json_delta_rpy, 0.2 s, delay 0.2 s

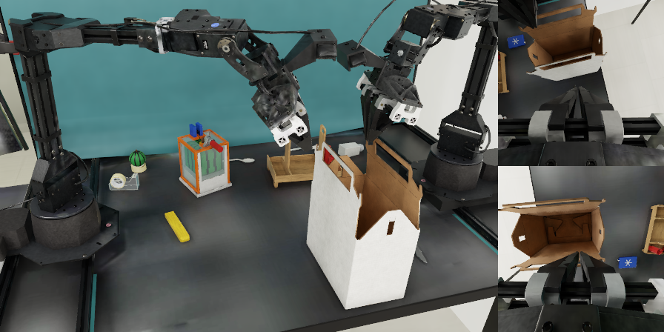R -163 -115 282, 4 28 -96, 100 -7 2, 0. L -225 33 312, -7 -56 -82, -98 20 -6, 0. Camera -811 277 627, 84 -21 -49, -24 -97 0

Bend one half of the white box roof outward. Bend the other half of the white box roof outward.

{"right": {"position": {"x": -9.3, "y": -1.9, "z": 5.1}, "rotation": {"roll": 4.7, "pitch": 2.2, "yaw": 0.5}}, "left": {"position": {"x": 0.6, "y": -28.4, "z": 0.0}, "rotation": {"roll": -0.5, "pitch": -1.6, "yaw": -2.6}}}
